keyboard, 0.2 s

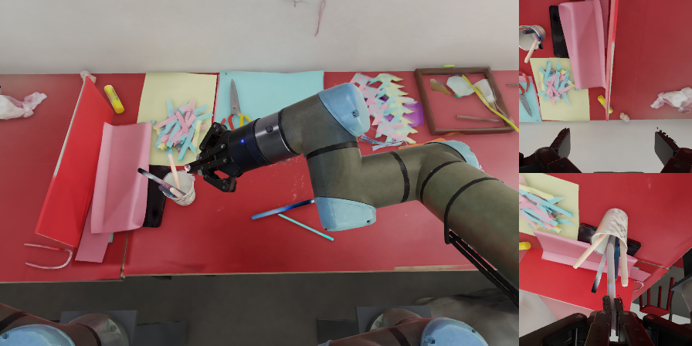R -119 544 251, -80 60 -1, 17 21 -96, 6. L -407 347 295, -1 89 45, -100 -1 0, 87. Camera 754, 1 91 41, 100 -1 0

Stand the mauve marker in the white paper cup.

R> a11 f6 s2 i1 q3 l1 x6
